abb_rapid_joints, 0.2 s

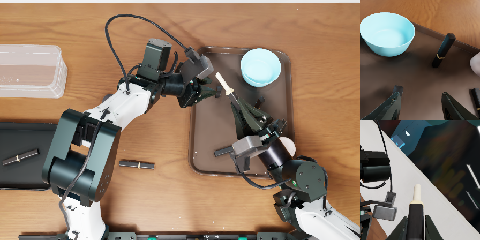R joints 27 65 9 73 -11 -47, 281 -79 287, 76 58 30, 20 -64 74, 14. L joints -22 114 70 -1 52 24, 395 -38 128, 14 -88 -45, -94 -25 21, 36. Camera 26 42 908, 34 0 -94, 0 -100 0
T_ROB_R: MoveAbsJ [27.1,64.9,9.5,73.4,-10.6,-47.1], vmax, fine, tool0;
T_ROB_R: g_MoveTo 13.9;
T_ROB_L: MoveAbsJ [-21.9,114.0,69.5,-1.0,51.8,23.7], vmax, fine, tool0;
T_ROB_L: g_MoveTo 36.2;

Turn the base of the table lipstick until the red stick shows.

T_ROB_R: MoveAbsJ [28.3,65.6,9.2,74.9,-8.5,-85.8], vmax, fine, tool0;
T_ROB_R: g_MoveTo 0.0;
T_ROB_L: MoveAbsJ [-19.7,103.7,63.8,-1.7,52.8,7.2], vmax, fine, tool0;
T_ROB_L: g_MoveTo 35.7;
